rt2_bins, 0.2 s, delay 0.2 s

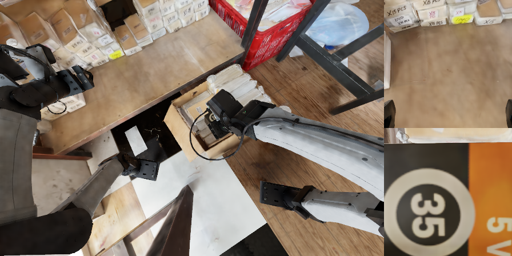R 237 -24 258, 22 17 -96, 68 -74 2, 70. L 267 497 446, 70 37 -61, 47 -88 0, 97. Camera 68 25 777, 25 13 -96, 17 -98 -9

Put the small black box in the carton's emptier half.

0 129 129 124 127 128 128 177 121 149 127 131 121 143 0
